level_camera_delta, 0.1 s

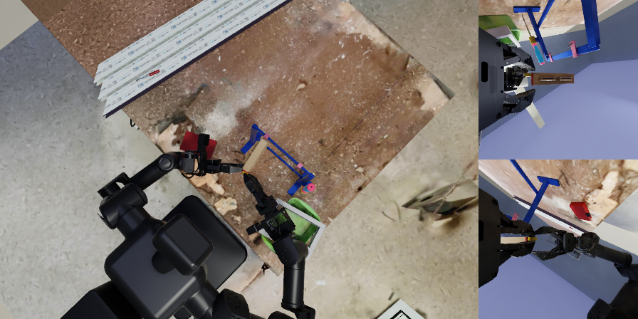R 33 1219 168, -54 2 84, -40 -89 -23, 9. L 23 1202 186, 91 -38 -17, -41 -88 -24, 52. Camera 1492, 0 98 18, 100 0 0

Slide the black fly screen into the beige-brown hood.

R500500500500500500491 L475511506500499500501
